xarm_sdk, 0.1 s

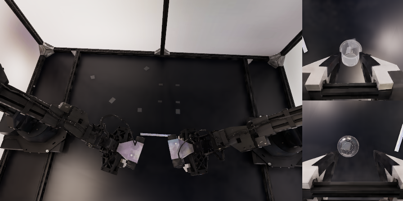R -81 -90 52, -7 35 -93, 98 22 0, 60. L -96 101 67, -9 -37 -92, -97 26 -1, 30. Camera -202 17 782, 42 2 -91, 6 -100 0
right.set_servo_cartesian([-81.1, -89.9, 52.3, 179.7, -20.9, 102.6])
right.set_gripper_position(845)
left.set_servo_cartesian([-96.1, 101.2, 66.7, -179.5, -22.4, -105.4])
left.set_gripper_position(426)

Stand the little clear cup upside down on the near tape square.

right.set_servo_cartesian([-64.1, -94.2, 66.2, 179.8, -33.1, 100.1])
right.set_gripper_position(850)
left.set_servo_cartesian([-97.8, 89.8, 56.2, -179.5, -11.0, -105.3])
left.set_gripper_position(283)
